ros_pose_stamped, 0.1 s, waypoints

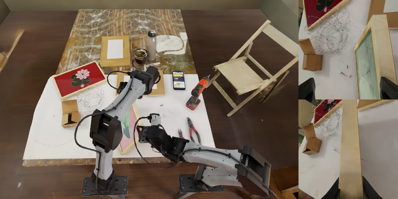R 224 60 172, 69 55 -47, 24 -79 -57, 19. L 399 135 225, 43 57 -70, 20 -82 -54, 71. Camera -128 40 929, 56 -3 -83, -3 -100 2
right_pose: {position: {x: 0.2239, y: 0.0597, z: 0.1723}, orientation: {x: -0.859, y: 0.011, z: -0.396, w: 0.326}}
right_gripper: {position: 0.0187}
left_pose: {position: {x: 0.3992, y: 0.1355, z: 0.2254}, orientation: {x: -0.923, y: -0.029, z: -0.242, w: 0.299}}
left_gripper: {position: 0.0707}

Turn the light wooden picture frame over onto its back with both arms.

right_pose: {position: {x: 0.2288, y: 0.0345, z: 0.1469}, orientation: {x: -0.874, y: 0.005, z: -0.288, w: 0.392}}
right_gripper: {position: 0.0000}
left_pose: {position: {x: 0.3835, y: 0.1847, z: 0.2405}, orientation: {x: -0.923, y: -0.064, z: -0.282, w: 0.252}}
left_gripper: {position: 0.0705}
